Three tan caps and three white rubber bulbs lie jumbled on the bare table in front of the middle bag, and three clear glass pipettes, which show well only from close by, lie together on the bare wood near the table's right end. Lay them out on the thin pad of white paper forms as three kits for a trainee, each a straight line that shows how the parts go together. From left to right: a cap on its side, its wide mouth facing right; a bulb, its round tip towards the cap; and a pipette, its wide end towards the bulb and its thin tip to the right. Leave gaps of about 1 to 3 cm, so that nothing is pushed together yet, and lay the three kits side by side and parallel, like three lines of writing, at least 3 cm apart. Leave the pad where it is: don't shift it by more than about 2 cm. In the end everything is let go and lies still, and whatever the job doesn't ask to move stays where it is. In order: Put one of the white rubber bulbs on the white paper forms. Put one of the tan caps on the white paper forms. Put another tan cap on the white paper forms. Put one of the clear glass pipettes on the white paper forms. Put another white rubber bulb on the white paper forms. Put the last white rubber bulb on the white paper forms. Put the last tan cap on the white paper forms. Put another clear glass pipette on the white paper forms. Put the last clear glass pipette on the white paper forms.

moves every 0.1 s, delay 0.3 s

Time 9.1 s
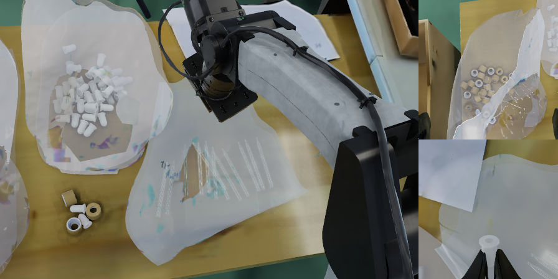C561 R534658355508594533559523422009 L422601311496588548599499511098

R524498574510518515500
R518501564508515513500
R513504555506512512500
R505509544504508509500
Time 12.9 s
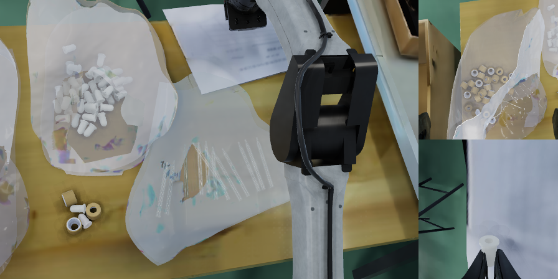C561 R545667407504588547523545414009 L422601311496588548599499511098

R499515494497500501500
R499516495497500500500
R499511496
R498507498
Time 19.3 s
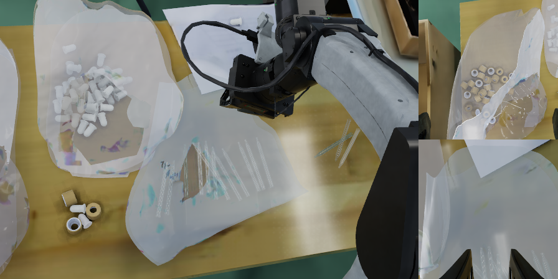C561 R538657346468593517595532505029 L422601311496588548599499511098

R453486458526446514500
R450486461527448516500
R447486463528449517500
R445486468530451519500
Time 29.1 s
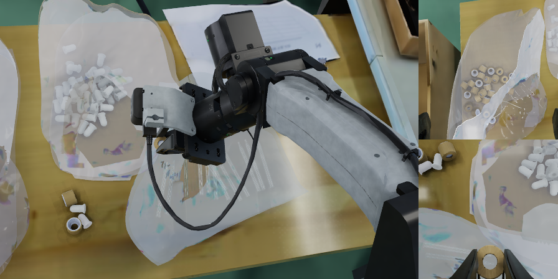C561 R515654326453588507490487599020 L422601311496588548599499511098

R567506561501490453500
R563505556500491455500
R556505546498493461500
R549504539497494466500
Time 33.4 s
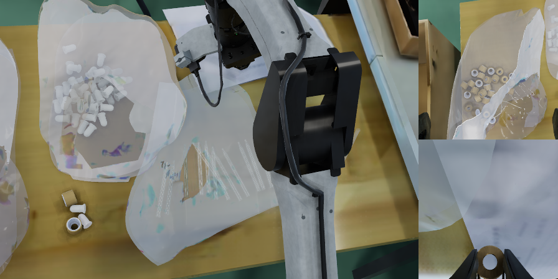C561 R547668375536592515466499594020 L422601311496588548599499511098

R496500504501500500500
R496503503
R496503503
R496504501
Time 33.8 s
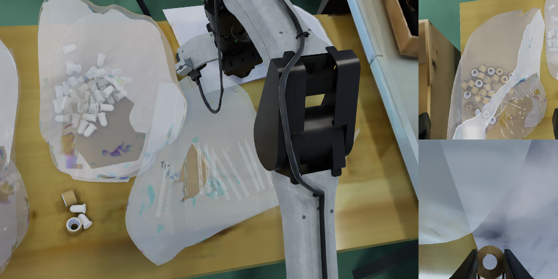C561 R548671373537592512466501594020 L422601311496588548599499511098

R497504501
R497504502
R498504502
R498504501
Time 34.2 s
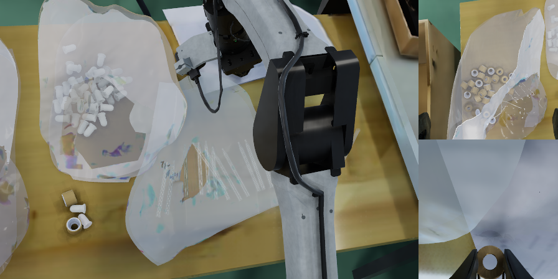C561 R547670373537592513466501594020 L422601311496588548599499511098

R498504501
R498504501
R498504501
R498504501
R498504501
R498504501
R499503501
R499502502
R499501502
R499501502
R499501502
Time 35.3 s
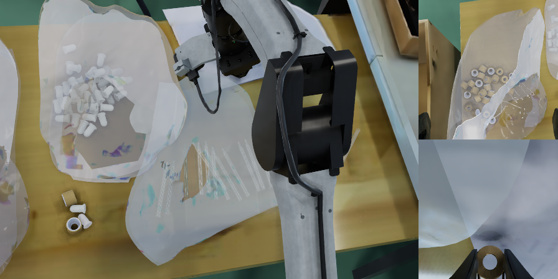C561 R547671373537592512465501594020 L422601311496588548599499511098

R499500502
R499500502
R499500502
R499499502
R499499502
R499499502
R499500502
R499499502
hold
R499499502501500500517
R499499502501500500517
R499499502501501500511
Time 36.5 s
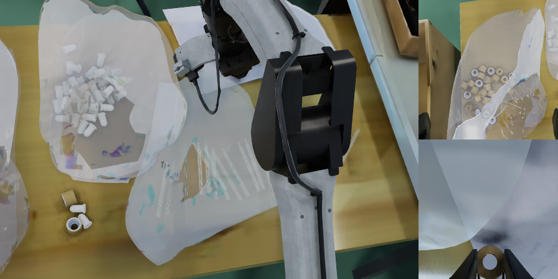C561 R547672373537592512466502594020 L422601311496588548599499511098

hold
hold
hold
R500488498500499501500
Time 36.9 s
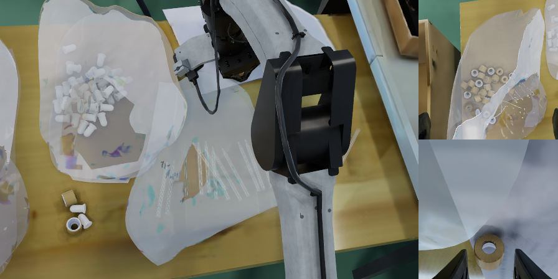C561 R547672373537592512466501594036 L422601311496588548599499511098

R501476496501498501500
R501471497
R500466499
R499454499504499501500
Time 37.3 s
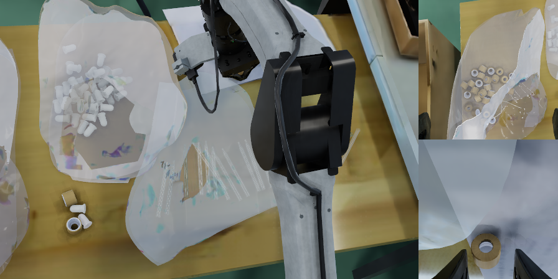C561 R547671374537592513466501594036 L422601311496588548599499511098

R499449494504500502500
R500457484503501501500
R499461479504502501500
R497465471508507502500
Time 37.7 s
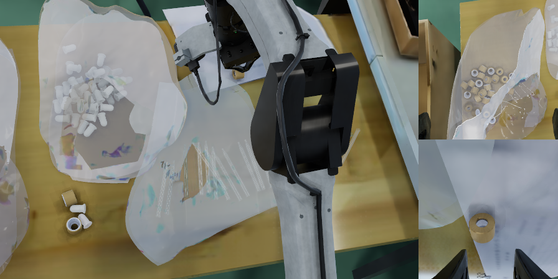C561 R547665374537592514466499594036 L422601311496588548599499511098

R496470467512512503500
R495475461519520505500
R494476460526527507500
R491479457532534509493
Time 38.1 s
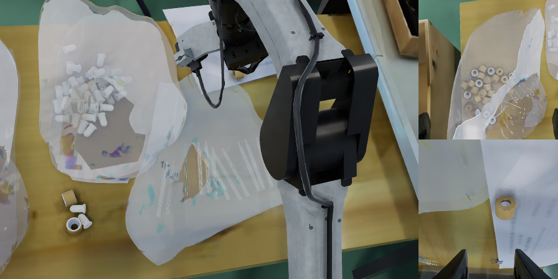C561 R546658366538592513469499595036 L422601311496588548599499511098

R488480458536539512493
R480484459537542514500
R475486459538543516500
R468489462537544518500
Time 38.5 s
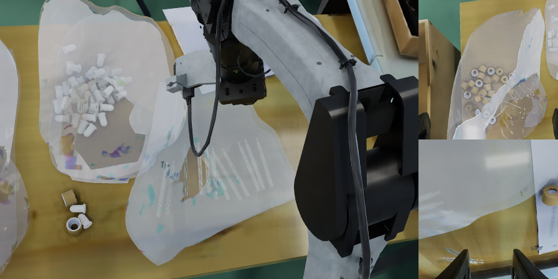C561 R545654348538590520492482598032 L422601311496588548599499511098

R465491462537545520500
R465492465535545520500
R466493464533544520500
R463494470532544521500
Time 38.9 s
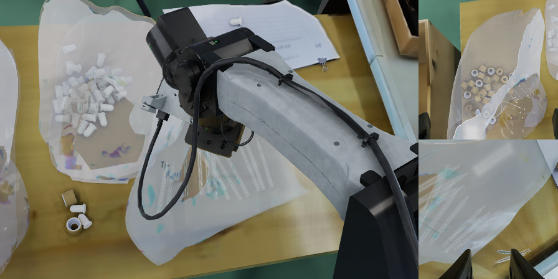C561 R536653331537587533529456585030 L422601311496588548599499511098

R461495474532543522500
R460497476532543524500
R459498477532542524500
R458496478533541526500
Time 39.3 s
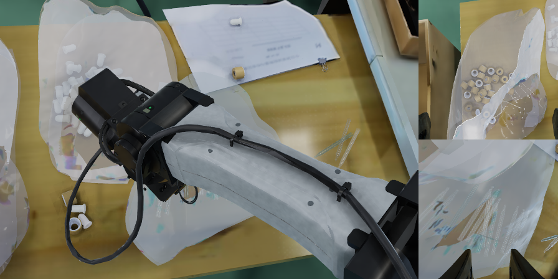C561 R521653319535583544564445554030 L422601311496588548599499511098

R457493479533540528500
R458494479533540529500
R458495480533539530500
R462499481530535527500
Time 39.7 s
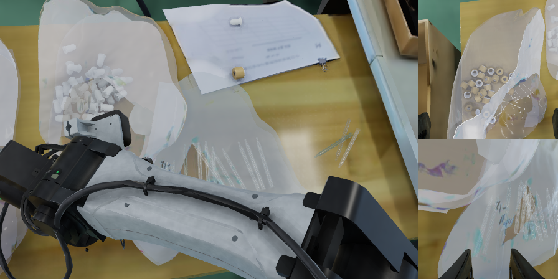C561 R505655309534578553587453514030 L422601311496588548599499511098

R467503483527530524500
R475508490520522519500
R480513496515516514500
R496516505510511507500
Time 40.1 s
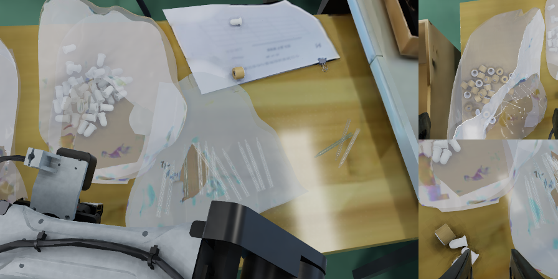C561 R487657300532572561595480475030 L422601311496588548599499511098

R507517511507507501500
R508510508505504500500
R505504503504501500500
R503500503504500500500
